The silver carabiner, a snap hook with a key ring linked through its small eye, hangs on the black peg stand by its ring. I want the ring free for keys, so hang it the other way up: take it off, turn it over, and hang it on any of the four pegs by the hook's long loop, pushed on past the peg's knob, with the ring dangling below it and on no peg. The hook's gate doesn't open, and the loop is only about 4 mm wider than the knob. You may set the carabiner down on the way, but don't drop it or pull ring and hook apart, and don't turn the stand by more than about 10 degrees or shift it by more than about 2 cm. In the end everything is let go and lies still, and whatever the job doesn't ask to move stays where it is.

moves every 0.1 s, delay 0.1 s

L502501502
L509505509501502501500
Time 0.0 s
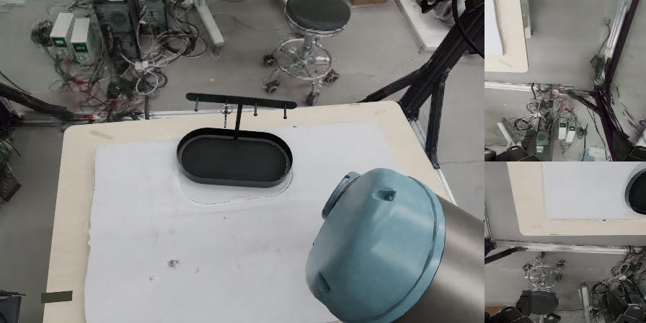C558 R604590392491588546402500481087 L361585345492587549402502480088

L521510519501505501500
L536516531502508502500
L553523541503511503500
L571530548505514503500
L590536551506517504500
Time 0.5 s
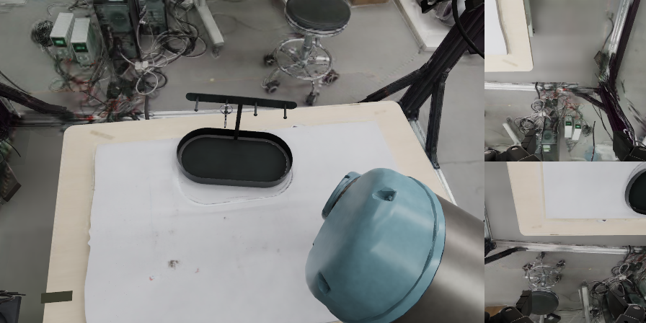C558 R604590392491588546402500481087 L370589353494586551401500487088

L608542550507519503500
L588533537506516502500
L601536531507517502500
L613539522508519501500
L631544513509521501500
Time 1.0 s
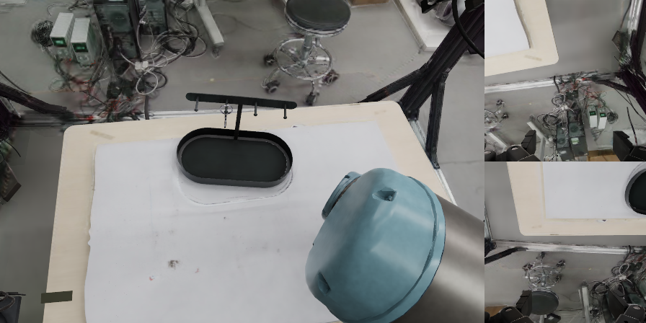C558 R604590392491588546402500481087 L396599365500582557400498503088

L607536507508517500500
L616538496508518500500
L621539483509520498500
L597531483507516498500
L605533472508518497500
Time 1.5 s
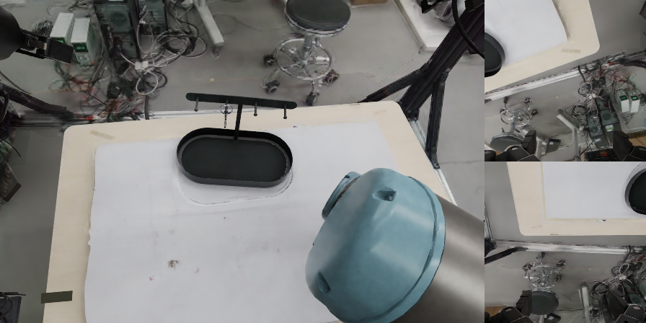C558 R604590392491588546402500481087 L431611367512577562403497522088

L607534461508518496500
L611536449509520495500
L587529456507516496500
L583528450507516496500
L575526446506516495500
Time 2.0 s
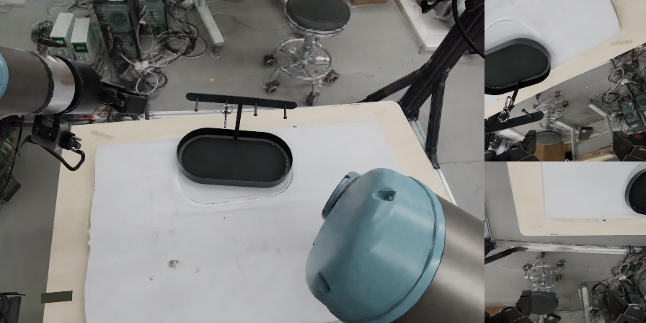C558 R604590392491588546402500481087 L462621356526571565408497540088

L571525443506515495500
L564523443505515495500
L552519450504512495500
L538513461503509496500
L524508475502506497500
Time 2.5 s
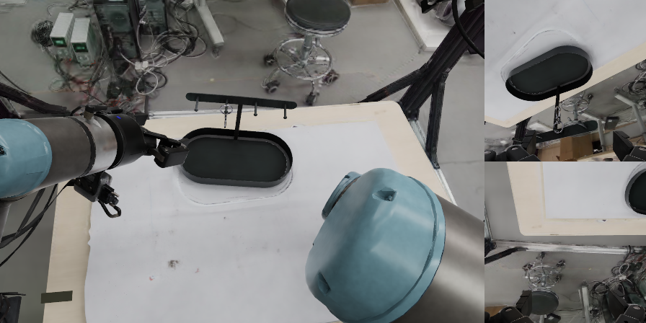C558 R604590392491588546402500481087 L482628340539566564415499553088

L514505485501504498500
L507503492
L503501496
L502501498
hold
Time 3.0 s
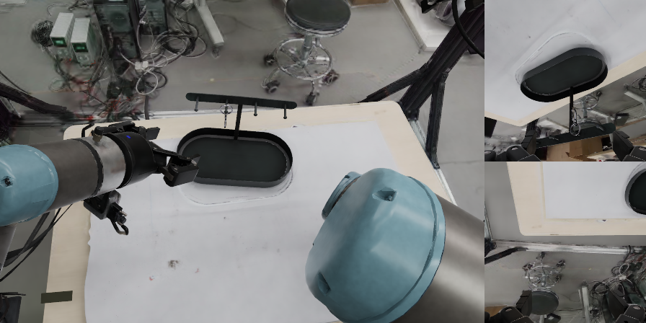C558 R604590392491588546402500481087 L487630335544564563418500557088

hold
hold
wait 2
L501500502500499500500
L507502508502496500500
L515505517504492499500
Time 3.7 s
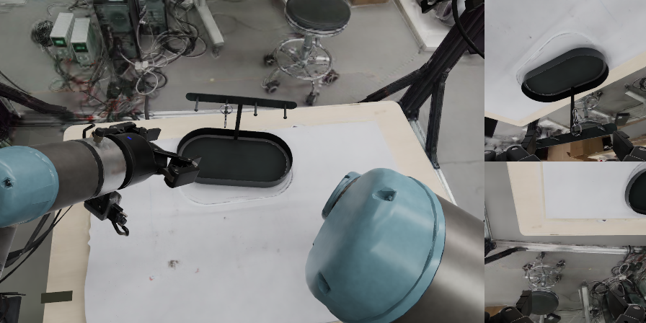C558 R604590392491588546402500481087 L487630335544564563418500557088

L525509527508487497500
L532515535511483496500
L536521541513480494500
L536528543515478493500
L533534543516478492500
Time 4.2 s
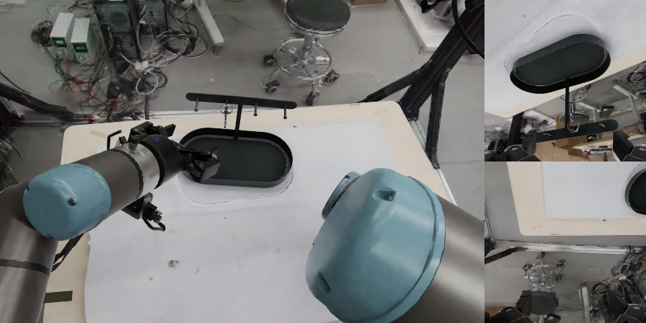C558 R604590392491588546402500481087 L495634343536558573411498546088

L528538540516479492500
L522538535516481493500
L515535529514484494500
L509528521511488495500
L505518514507492496500
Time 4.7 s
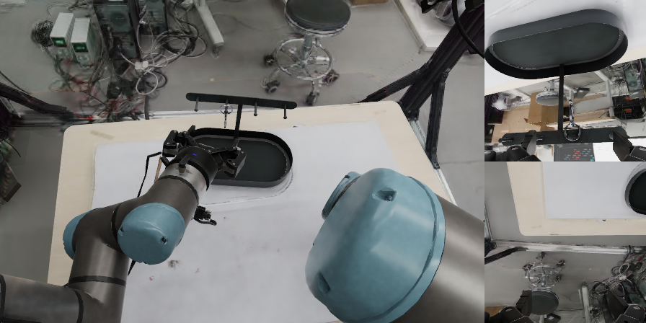C558 R604590392491588546402500481087 L503646355522541588403499525088

L502510508504495498500
L501505505502497499500
L500502503
hold
hold
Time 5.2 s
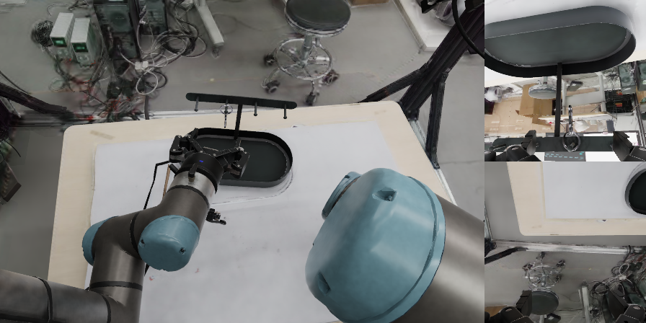C558 R604590392491588546402500481087 L504648356520538590402500521088

hold
hold
hold
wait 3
L502501505502500499474
L503503511504500499474
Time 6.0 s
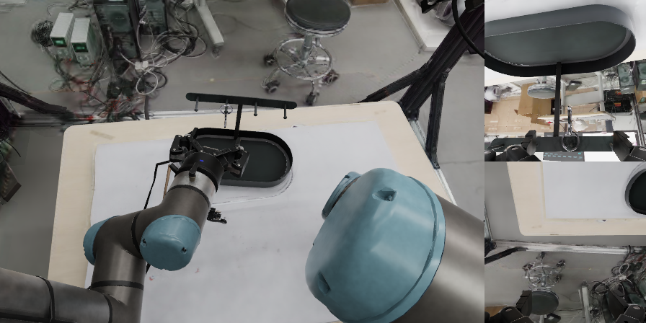C558 R604590392491588546402500481087 L504648357519538591402499521088

L505504516506499498474
L505505519507499498490
L505506519507499498462
L504506519506499499476
L504505517506499499478
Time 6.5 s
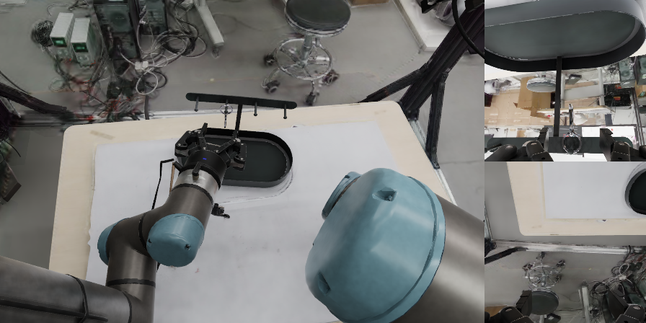C558 R604590392491588546402500481087 L505649361519532593402500520062

L503505516505499499466
L503504514504499499476
L502504513503500499488
L502504512502500500488
L502503511
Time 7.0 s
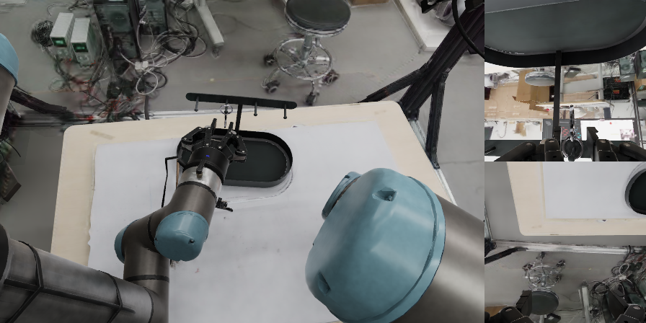C558 R604590392491588546402500481087 L506651366518527594402500519028

L502503510501500500500
L502503508
L502503507501500500495
L502502507501500500495
L502502506501500500495
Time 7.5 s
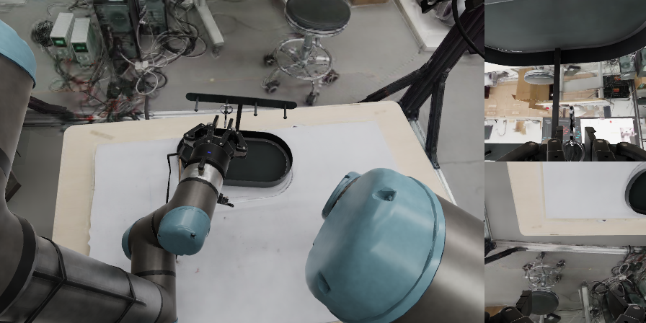C558 R604590392491588546402500481087 L507652369518526595402500519028

L501502506
L501502505
L501502505
L501502504
L501501504
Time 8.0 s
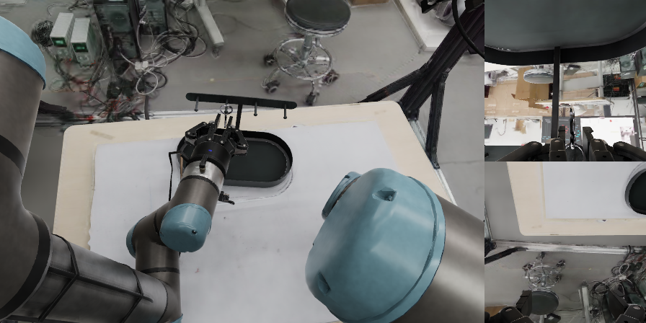C558 R604590392491588546402500481087 L507652371518526595402499519023

L501501504
L501501504
L501502504
L501502504
L501502504
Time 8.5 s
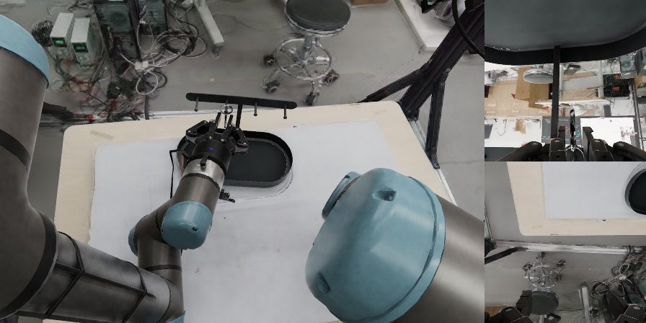C558 R604590392491588546402500481087 L507652372518526595402499519023

L501501504
L501501504
L501501503
L501501502
hold
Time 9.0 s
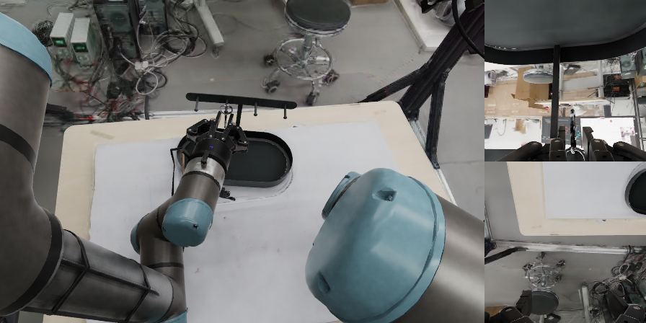C558 R604590392491588546402500481087 L507653373518526595402499519023

hold
hold
hold
L500500500500500500477
L500500500500500500477
L500500500500500500477
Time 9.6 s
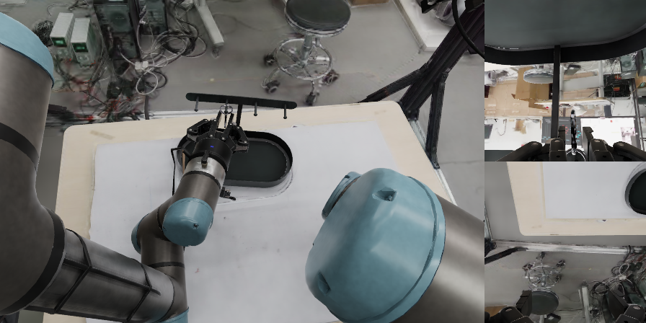C558 R604590392491588546402500481087 L507653373518526595402499519023

hold
L500500500500500500487
L500500500500500500494
L500500500500500500495
L500500500500500500495
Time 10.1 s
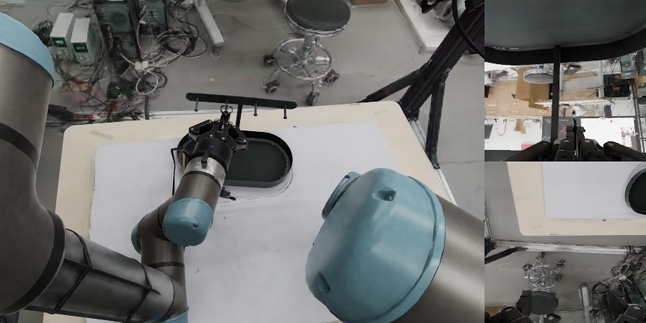C558 R604590392491588546402500481087 L507653373518526595402499519006

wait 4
L500497497
L500494495
L500493490
L500493486
L500494483
L499495481
L499493481
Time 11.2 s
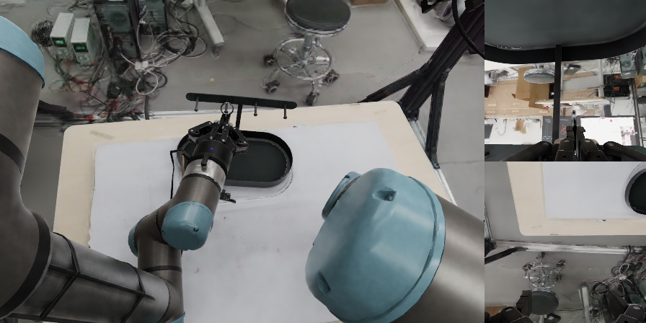C558 R604590392491588546402500481087 L507651371518526595402500519006

L499491482
L500487484
L500484487
L500481488
L500480489
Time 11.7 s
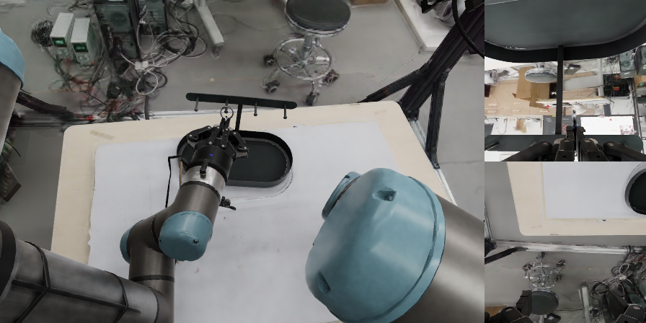C558 R604590392491588546402500481087 L507648365518526595402500519006

L498484489494498494495
L497488489489496489495
L496493489483494484495
L495496488480493481495
L493499488478493479495
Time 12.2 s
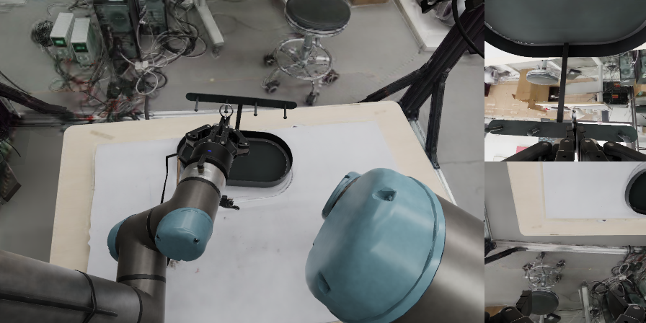C558 R604590392491588546402500481087 L507644362518533593402511515006

L492500489477492478495
L491501490477492478495
L490501490476492477495
L490501491476492477495
L490502491476492477495
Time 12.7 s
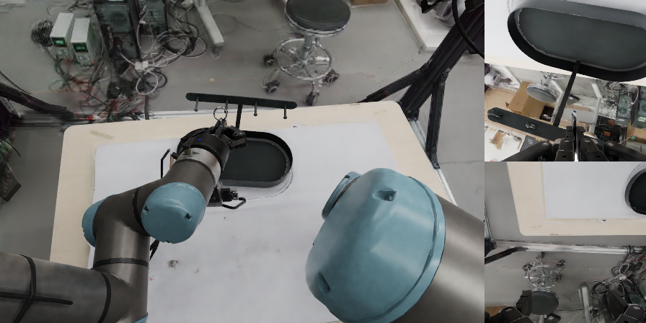C558 R604590392491588546402500481087 L505644359521550584407535502006

L490502492476492478495
L490502492476492478495
L489502493476492478495
L489502493477492478495
L489503493477492478495
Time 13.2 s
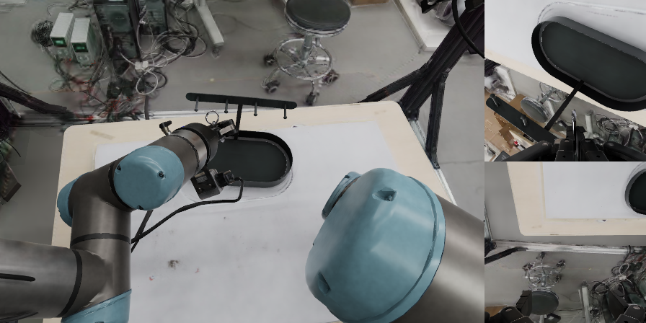C558 R604590392491588546402500481087 L503644357527563573416553486006

L489503494477492478495
L489503494476492477495
L489502495476492477495
L489502496476492477495
L489502496476492477495
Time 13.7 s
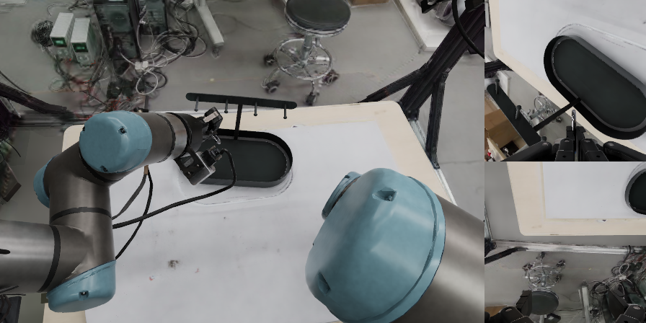C558 R604590392491588546402500481087 L500645356537571559432565465006

L489502497477492477495
L489502497477492477495
L490502498477492478495
L490502499476492478495
L490503500476492478495
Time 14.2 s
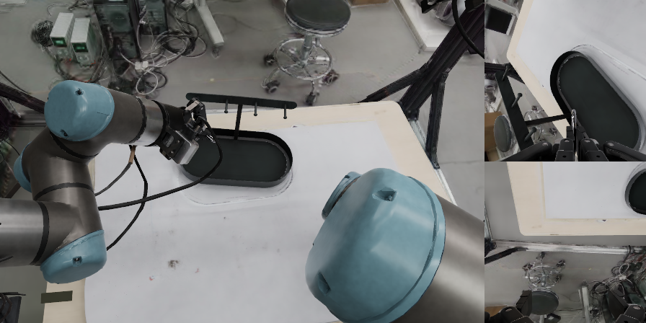C558 R604590392491588546402500481087 L497646355551574545452567443006

L490503500476492478495
L490503501476492477495
L490503501476492477495
L490502502476492477495
L491502503477492478495
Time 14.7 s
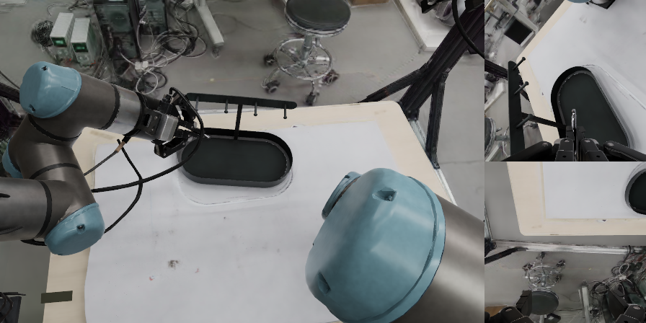C558 R604590392491588546402500481087 L494647355564570532473559424006

L491502504477492478495
L492502504477492478495
L494502503482494483495
L494502504483494483495
L495501504483495484495
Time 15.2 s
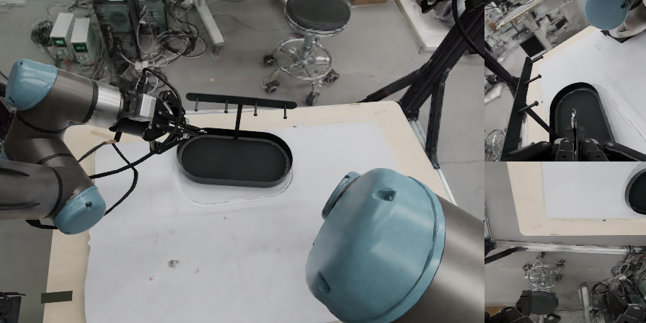C558 R604590392491588546402500481087 L492647356577560522492544411006

L495501504485495486495
L496501504485495486495
L497500505486495487495
L497500505487496487495
L497500505489496489495
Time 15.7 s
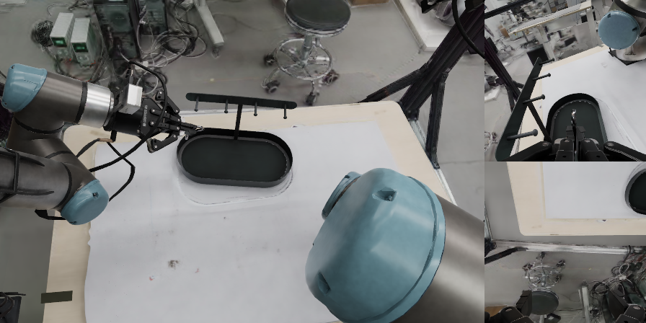C558 R604590392491588546402500481087 L490648358585550518503529404006

L498500505490497490495
L498500504490497491495
L499500504491497491495
L499499504491497492495
L499499504491497492495
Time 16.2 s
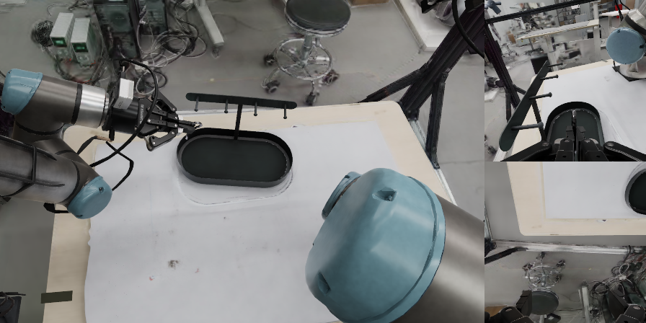C558 R604590392491588546402500481087 L490648359589543516509518402006

L499499503493497493495
L499500503493498493495
L499500503493498493495
L499500504493498493495
L499500504493498493495
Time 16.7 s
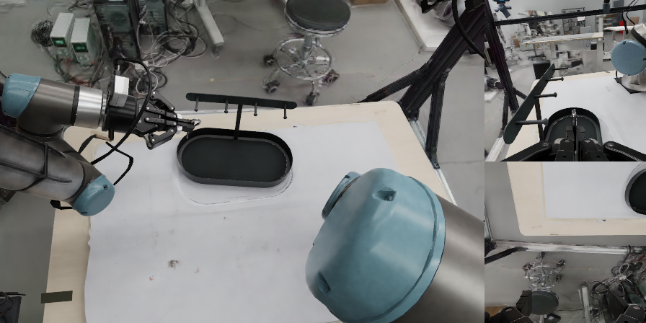C558 R604590392491588546402500481087 L490648360592537515512510401006

L500500504493497493495
L500499504493497493495
L500499504493498494495
L500499503495498496495
L500500502497499497495
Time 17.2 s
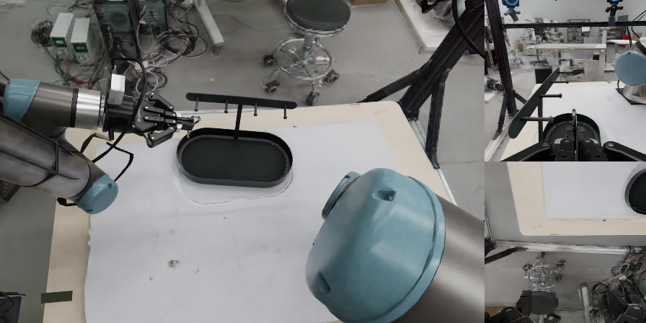C558 R604590392491588546402500481087 L490648361593532515515502401006

hold
hold
hold
hold
hold
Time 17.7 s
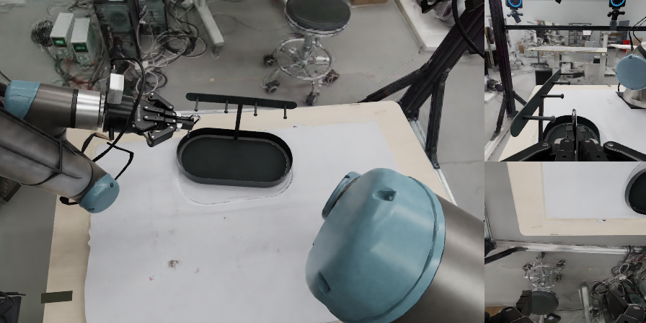C558 R604590392491588546402500481087 L490648362594531515516500401006

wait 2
L500500503
L500500507
L500501509
L500502511
L500502512
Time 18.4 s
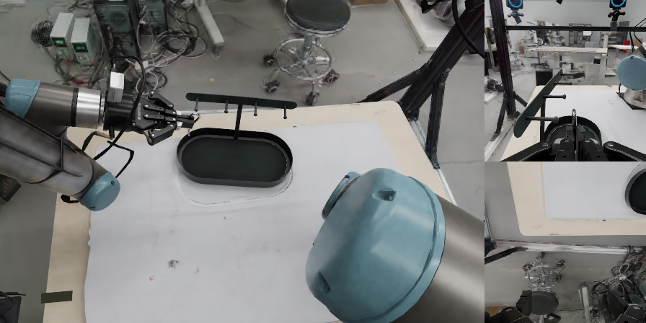C558 R604590392491588546402500481087 L490648363594531515516500401006

L500502511
L500501511
L500501510
L500501509
L500501507
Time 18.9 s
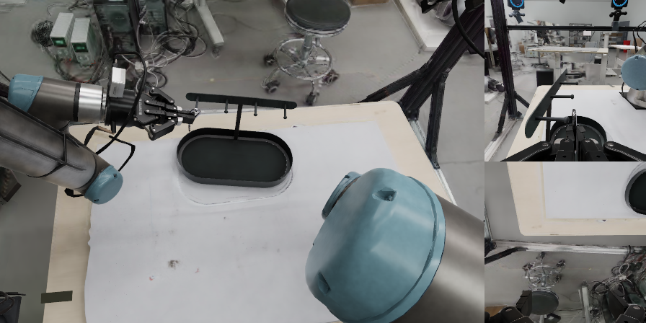C558 R604590392491588546402500481087 L490648367594531515516500401006

L500501507
L500501506
L500501506
L500501505
L500501505
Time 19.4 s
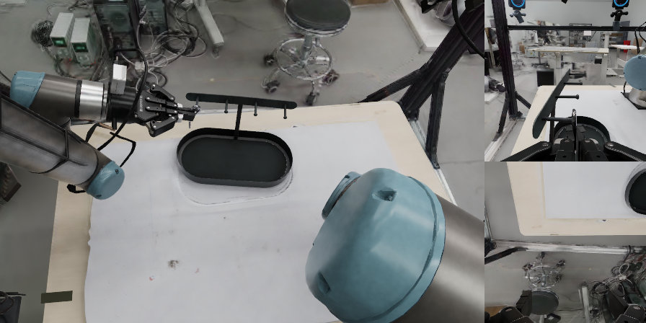C558 R604590392491588546402500481087 L490648368594531515516500401006

L500501505
L500501504
L500501504
L500501504
L500501504
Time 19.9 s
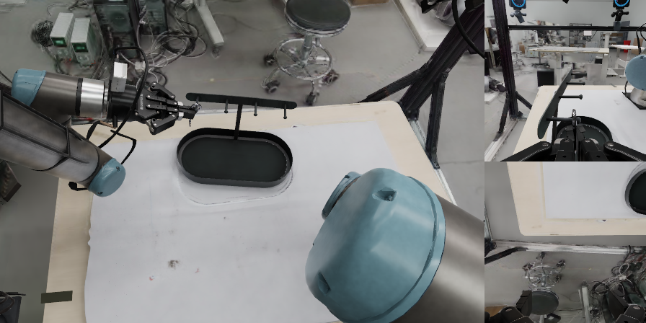C558 R604590392491588546402500481087 L490648370594531515516500401006

L500501504
L500501504
L500501504
L500501504
L500501503
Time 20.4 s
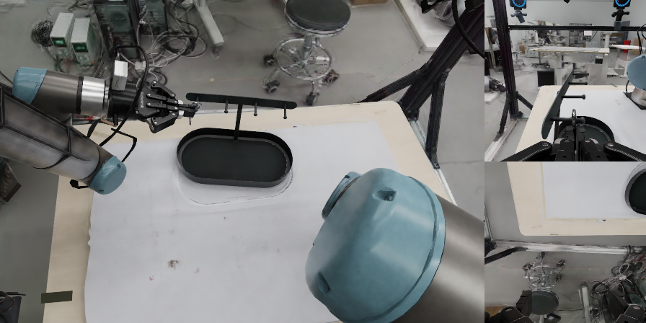C558 R604590392491588546402500481087 L490648371594531515516500401006

L500501502
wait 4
L499502500
L498503500
L498503500500501500514
L498502500500501500513
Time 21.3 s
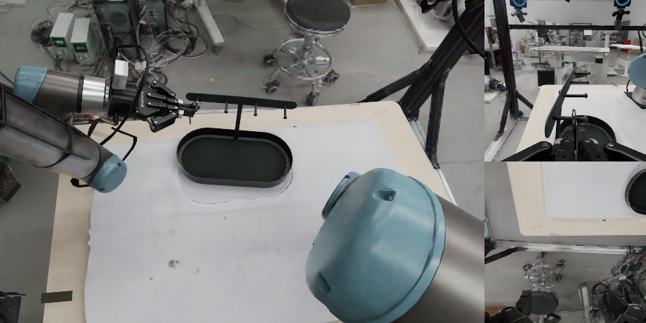C558 R604590392491588546402500481087 L489649372594531515516500401006

L499501500500501500513
L500500500500500500513
L500500500500500500508
hold
hold
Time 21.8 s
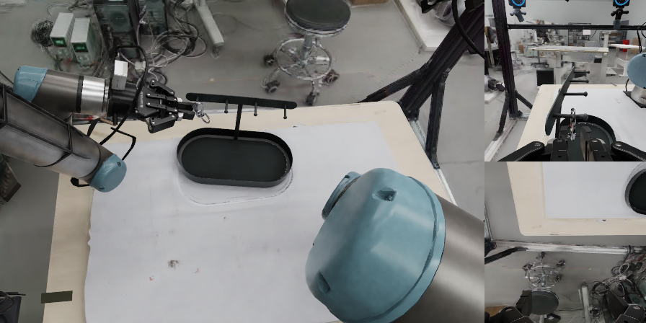C558 R604590392491588546402500481087 L489649372594531514515500401019

hold
hold
hold
hold
hold
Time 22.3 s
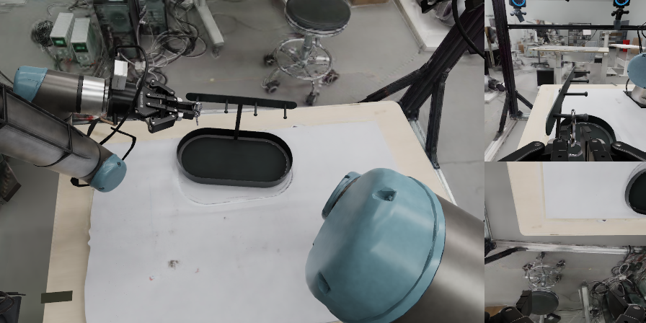C558 R604590392491588546402500481087 L489649372594531515515500401019

L494498498
L489497497
L484495496
L481493496
L482494496
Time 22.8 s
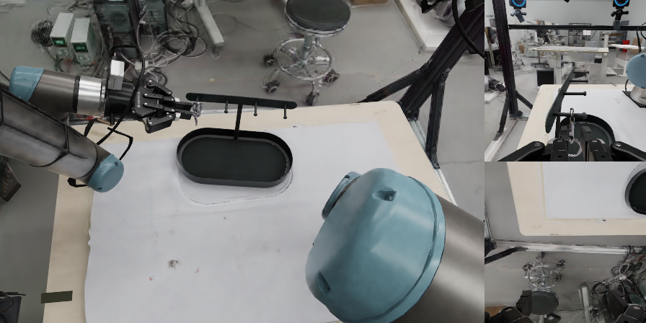C558 R604590392491588546402500481087 L487648371594531514515500401019

L482492496500500500512
L482490496500500500512
L481487496500500500512
L480486496500500500512
L480485496
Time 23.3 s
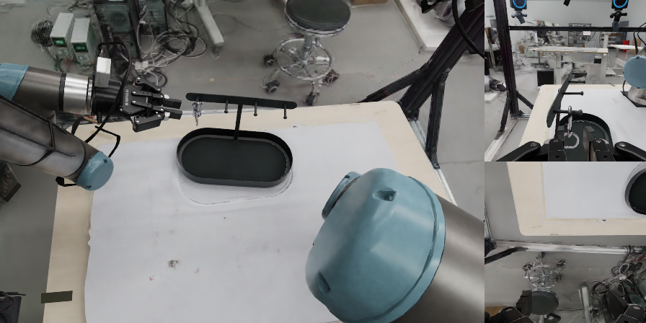C558 R604590392491588546402500481087 L482646370594531515515500401028

L480484496
L480484496
L484487497
L489491497
L493494498
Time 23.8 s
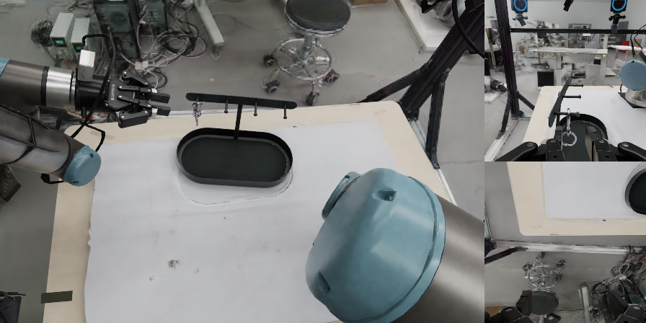C558 R604590392491588546402500481087 L476642369594531515515500401031

L496497499
L498498500
hold
hold
hold
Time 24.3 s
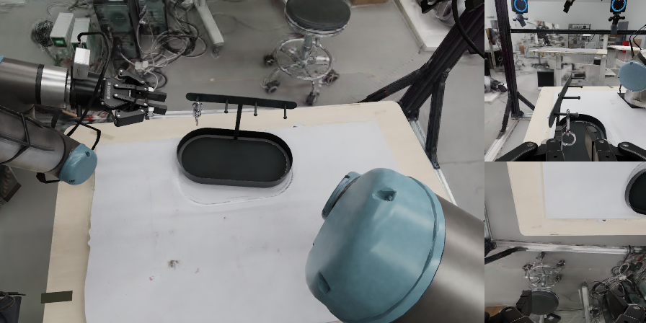C558 R604590392491588546402500481087 L475640368594531515515500401031

hold
hold
hold
hold
hold
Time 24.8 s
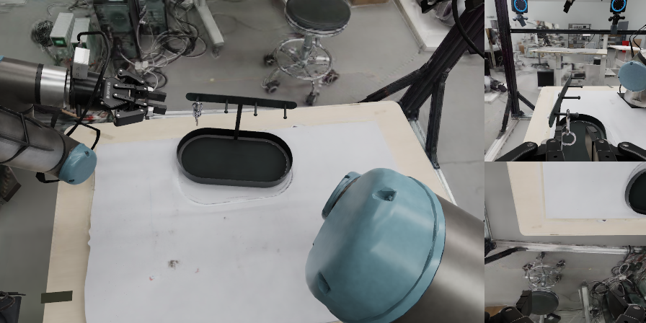C558 R604590392491588546402500481087 L475640368594531514515500401031

hold
hold
hold
hold
hold
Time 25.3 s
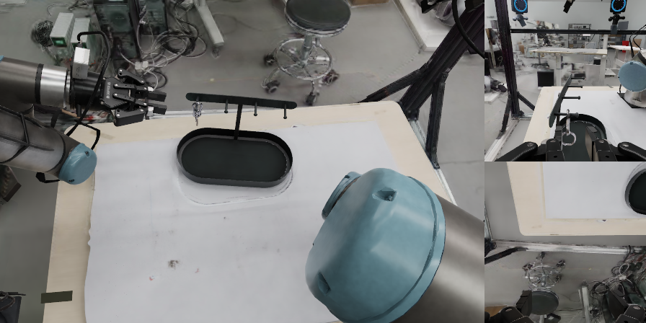C558 R604590392491588546402500481087 L475640368594531514515500401031

hold
hold
hold
hold
hold
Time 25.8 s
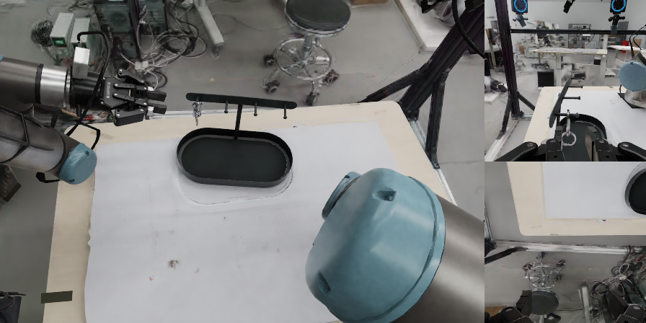C558 R604590392491588546402500481087 L475640368594531515515500401031

done
